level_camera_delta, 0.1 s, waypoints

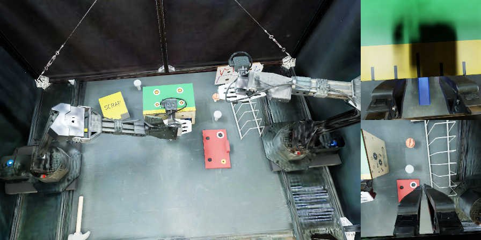R 188 772 440, -1 95 31, 100 -1 6, 0. L -52 960 417, -5 86 51, 100 1 8, 44. Camera 983, -1 91 42, 100 2 0

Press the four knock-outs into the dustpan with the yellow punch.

R500499499500500500500 L500479480499501501502
